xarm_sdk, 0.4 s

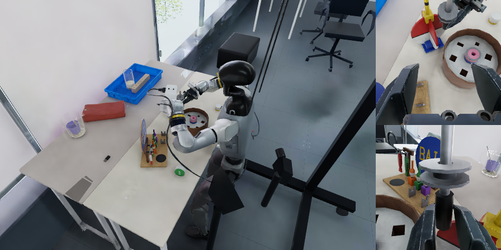R 306 -103 149, 43 89 -14, 90 -41 13, 17. L 278 43 252, 21 -75 -63, -96 -27 -1, 53. Camera -102 813 966, 26 -66 -70, -93 -38 1
right.set_servo_cartesian([306.3, -103.3, 148.9, 136.5, -79.0, 108.2])
right.set_gripper_position(173)
left.set_servo_cartesian([278.3, 43.5, 252.2, -179.4, -51.2, -74.8])
left.set_gripper_position(548)

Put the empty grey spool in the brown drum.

right.set_servo_cartesian([302.3, -120.6, 158.7, 22.3, -84.6, 218.6])
right.set_gripper_position(0)
left.set_servo_cartesian([287.2, -14.5, 244.3, -176.7, -45.7, -82.8])
left.set_gripper_position(559)
